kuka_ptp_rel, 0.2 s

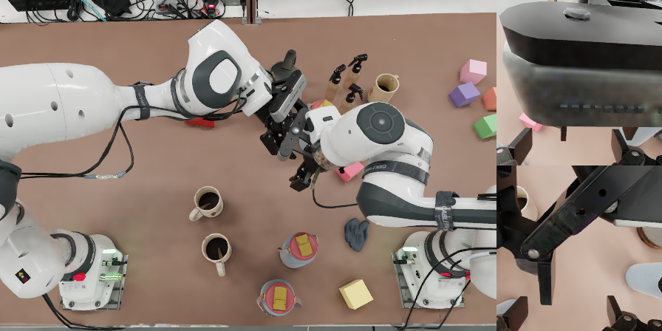R joints 65 -27 1 -150 -6 140 7, 200 -114 281, 17 22 -96, 89 -46 5, 86. L joints -47 10 -12 -110 -55 129 94, 238 -111 330, -40 -62 -68, -86 51 4, 85. Camera -89 8 1036, 36 2 -93, -1 -100 -2

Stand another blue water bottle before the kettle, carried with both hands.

R: PTP_REL {A1 1.29, A2 -1.60, A3 2.60, A4 -0.99, A5 0.96, A6 -0.81, A7 2.48}
L: PTP_REL {A1 -0.97, A2 -3.24, A3 -1.36, A4 -4.43, A5 -2.13, A6 2.52, A7 0.36}
L: GRIP(85.6)
